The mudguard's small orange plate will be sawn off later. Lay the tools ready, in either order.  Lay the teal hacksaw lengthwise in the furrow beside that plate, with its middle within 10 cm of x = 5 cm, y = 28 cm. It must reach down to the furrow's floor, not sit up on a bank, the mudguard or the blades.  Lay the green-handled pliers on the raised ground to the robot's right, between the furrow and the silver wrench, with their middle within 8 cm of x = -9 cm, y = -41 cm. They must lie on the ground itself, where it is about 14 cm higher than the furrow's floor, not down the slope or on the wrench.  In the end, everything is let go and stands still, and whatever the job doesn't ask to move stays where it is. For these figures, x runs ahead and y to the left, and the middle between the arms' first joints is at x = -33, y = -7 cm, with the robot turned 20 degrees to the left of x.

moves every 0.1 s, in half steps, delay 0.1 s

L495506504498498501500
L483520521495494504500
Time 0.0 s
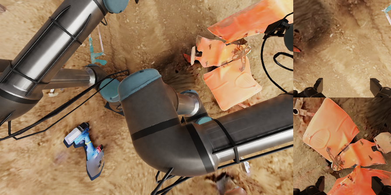C571 R622596342521587544409501542088 L477599405519589542409500541088

L460542543490486507500
L431572569483476510500
L394604591475468512500
L353636605466460513500
L310664609461452511500
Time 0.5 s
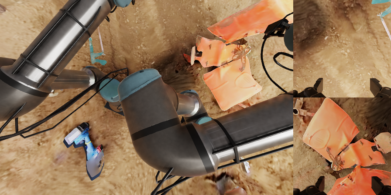C571 R622596342521587544409501542088 L468608414510593536405498531088

L341634584468462508500
L311652572464458503500
L283670554462454500500
L322638538469464499500
L292658521467458495500
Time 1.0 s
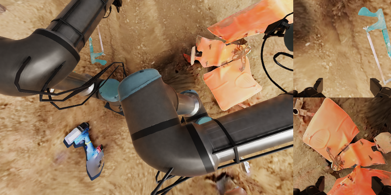C571 R622596342521587544409501542088 L439632426501598519400499509088

L273672499465456490500
L316638492472464491500
L302652472473462488500
L305654453474462486500
L309654438475462485500
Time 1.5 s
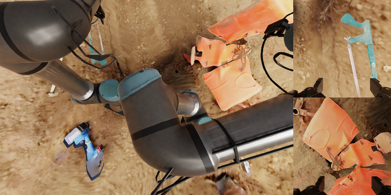C571 R622596342521587544409501542088 L410655425503600503401503489088

L328642432477464484500
L367612440483472486500
L412576457489482490500
L449544475493490494500
L474522488497494497500
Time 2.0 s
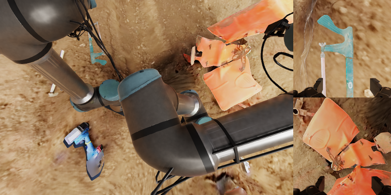C571 R622596342521587544409501542088 L389672417510599494404508474088

L487510495
L495504498
L496502500
hold
hold
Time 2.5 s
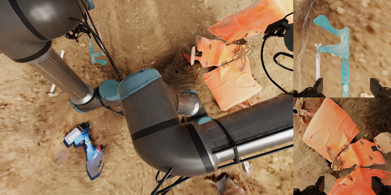C571 R622596342521587544409501542088 L387673416510599494404508472088

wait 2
L501512502500500500464
L502524504501500502464
L502536504503502501464
L503542501
L503546501501502502480
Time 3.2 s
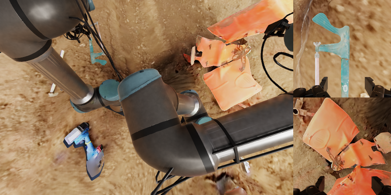C571 R622596342521587544409501542088 L387676417510599494404508472056

L504548500
L504550500
L504548500501500502500
L503538501
L502534499
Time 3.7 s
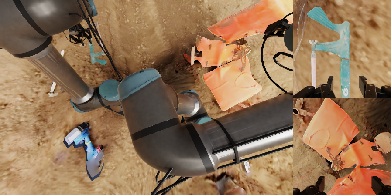C571 R622596342521587544409501542088 L387683417509599495404507473052

L504532498
L504532498
L504532498
L504532498
L504530498
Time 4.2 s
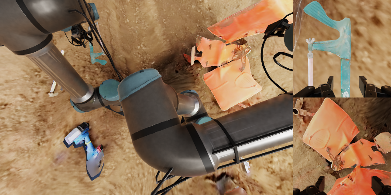C571 R622596342521587544409501542088 L388687417509599495404507473052

L504524498
L504522498
L504520498
L503520497
L501518497
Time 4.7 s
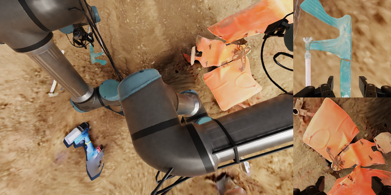C571 R622596342521587544409501542088 L388691417509599495404507473052

L501516497
L501516497
L501514497
L503514497
L503512497
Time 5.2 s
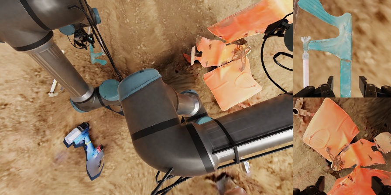C571 R622596342521587544409501542088 L388693417509599495404507473052

L504510498
L502510499
L502510499
L502510499
L501510497
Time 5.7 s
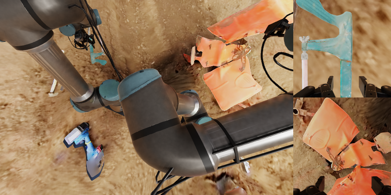C571 R622596342521587544409501542088 L388694417509599495404507473052

L503510497
L503510497
L503510497501502502500
L504510498
L502508499
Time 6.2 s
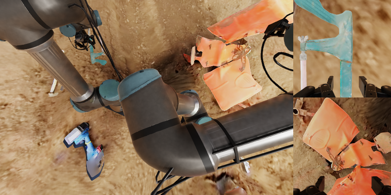C571 R622596342521587544409501542088 L388695417509600495404507473052

L502506499
L501504497
hold
hold
hold
L502502499500500500460
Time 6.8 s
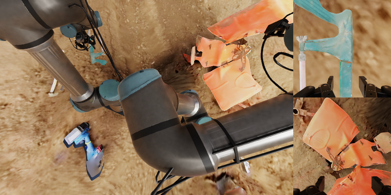C571 R622596342521587544409501542088 L388696417508600496404507473052

L502502499500500500460
L502500499500500500460
hold
L500500500500500500464
L500500500500500500476
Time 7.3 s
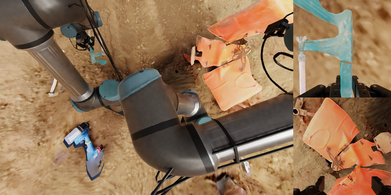C571 R622596342521587544409501542088 L388696417508600496404507474024

L500500500500500500476
L500500500500500500476
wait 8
L502482504
L507434510
L516370515
L525300515
L533258505
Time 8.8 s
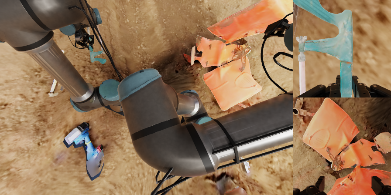C571 R622596342521587544409501542088 L389687418508600495404507474024

L528300498
L531306486
L527344481
L519388485
L513426490
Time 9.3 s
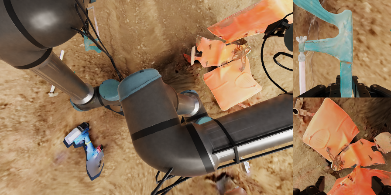C571 R622596342521587544409501542088 L394659416508600495404507474024

L506458495
L504478498
L502488499
hold
hold
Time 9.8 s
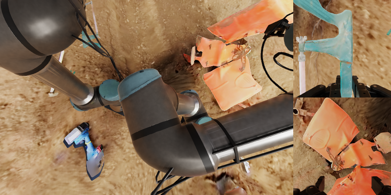C571 R622596342521587544409501542088 L395653416508600495404507474024

L499506503
L499508503
L499508503
L499508503
L499508503
L498508501
L500508500
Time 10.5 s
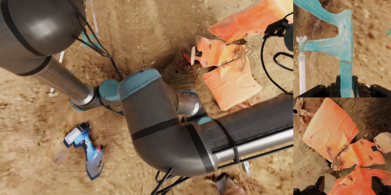C571 R622596342521587544409501542088 L395653416508600496404507474024

L500506500
L500504500
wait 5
L506506504
L526526519
L556556540
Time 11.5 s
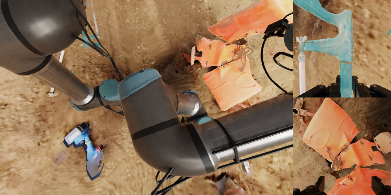C571 R622596342521587544409501542088 L395654416508600496404507474024

L596592561500502500490
L638628575501504502490
L680658580503506501490
L651630560
L680648551503506501490
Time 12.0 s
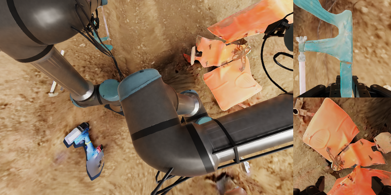C571 R622596342521587544409501542088 L413671426508600496403506475024

L705662533502506499490
L668632521
L695648503500506500490
L714658476502506499490
L672626476
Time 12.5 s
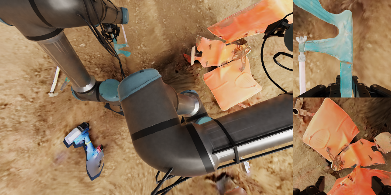C571 R622596342521587544409501542088 L441693430508600496403507478024

L689634451502506499490
L689636428502506499490
L695638403502506499490
L651608417
L641598404499506498490
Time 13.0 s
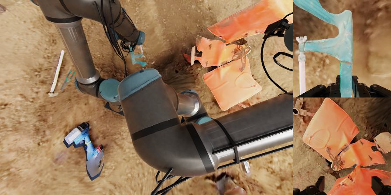C571 R622596342521587544409501542088 L470714421508600497402507481024

L621586400
L610578399
L593566405499504498490
L567548425
L543532449
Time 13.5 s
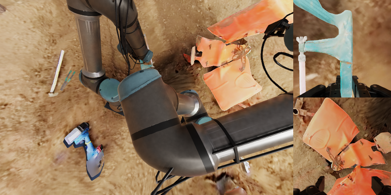C571 R622596342521587544409501542088 L486726407508600496402508483024

L524518471
L513508485
L506504493
L503502497
hold
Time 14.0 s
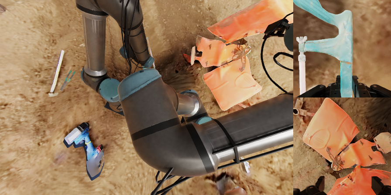C571 R622596342521587544409501542088 L489728403509600496402508484024

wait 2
L501512502
L501522502
L501530502
L501534502
L501534502
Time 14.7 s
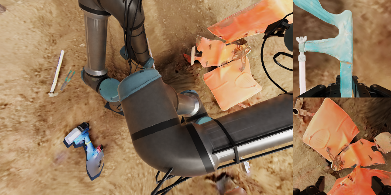C571 R622596342521587544409501542088 L489731403509600496402508484024

L501534502
L501528502
L501526502
L501524502
L502522504
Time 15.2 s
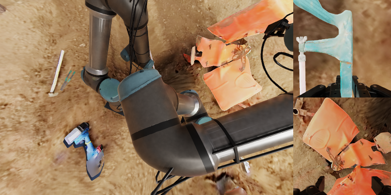C571 R622596342521587544409501542088 L489735403509600496402508484024

L502520504
L502518504
L501518502
L501516502
L501514502
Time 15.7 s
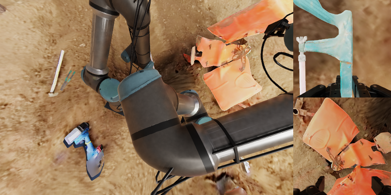C571 R622596342521587544409501542088 L489738403509600496402508484024

L501512502
L501512502
L501510502
L501510502
L502508504
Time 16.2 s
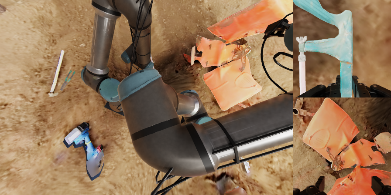C571 R622596342521587544409501542088 L489740403509600496402508484024

L502508504
L502508504
L501508502
L501508502
L501508502
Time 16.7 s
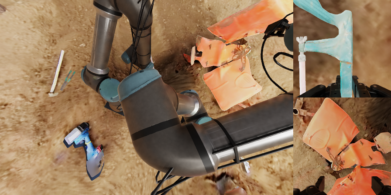C571 R622596342521587544409501542088 L489741403509600496402508484024

L501508502
L501508502
L501506502
L502504504
hold
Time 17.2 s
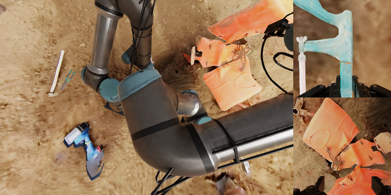C571 R622596342521587544409501542088 L489743403509600496402508484024

hold
hold
hold
hold
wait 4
L499500498502500499531
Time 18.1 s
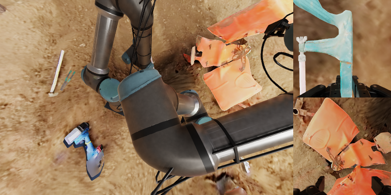C571 R622596342521587544409501542088 L490743404509600496402508484024

L499500498502500499531
L499500498502500499531
L499500498500500500531
L499500498500500500523
L499500498500500500506
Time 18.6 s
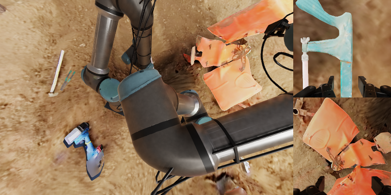C571 R622596342521587544409501542088 L490743404509600497402509484055

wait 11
L501494502
L503474507
L504444514497500499500
L504406522
L501368526496500495500
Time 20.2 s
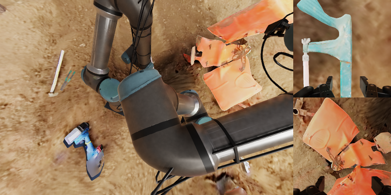C571 R622596342521587544409501542088 L490739404509600496402508484055

L496336524496500495500
L485310516495500494500
L476294505495500494500
L467290491495500494500
L460296476495500494500
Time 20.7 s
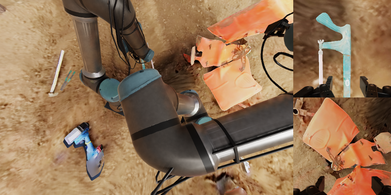C571 R622596342521587544409501542088 L488713406511599493402510483055

L456314467495500494500
L459342464496500495500
L466382469
L477422478
L487452486
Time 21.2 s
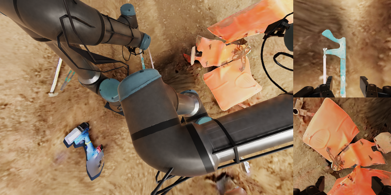C571 R622596342521587544409501542088 L482690402514599491402512483055

L493474494
L497486499
L500492500
L501494502
L501496502
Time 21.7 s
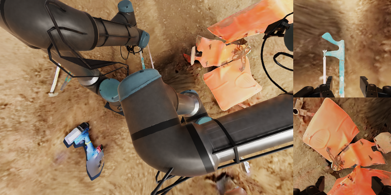C571 R622596342521587544409501542088 L481687401514599491402512483055

L501496502
L501496502
L501496502
L501496502
L501496502
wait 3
L496500502
L485500507
L469500514501504502500
L447500524500508504500
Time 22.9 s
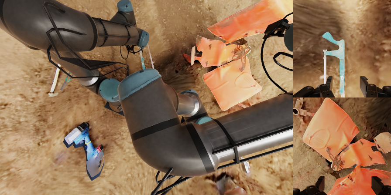C571 R622596342521587544409501542088 L480686401514599491402512483055

L423502533501512506500
L398502541500516509500
L372502543499518512500
L348500543497522512500
L327498540495524513500
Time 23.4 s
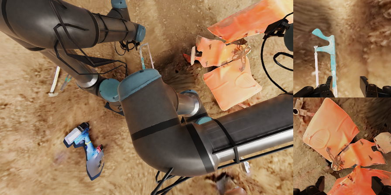C571 R622596342521587544409501542088 L466686407509599490401509491055

L307496534492526512500
L289494525490528511500
L273492510485530511500
L262492495482532508500
L254490477481534507500
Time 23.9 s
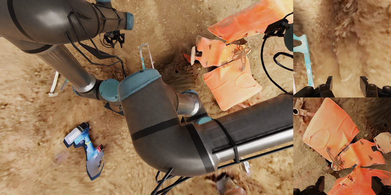C571 R622596342521587544409501542088 L436684412502599485400502505055

L249488457478536504500
L250486439476536500500
L254484420474536496500
L261482403472534493500
L273480389473534488500
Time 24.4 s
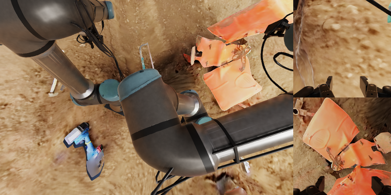C571 R622596342521587544409501542088 L398682404497597474403503523055

L287480376473532484500
L303480368474530481500
L321482365476528480500
L340482367477526480500
L362484372479522479500
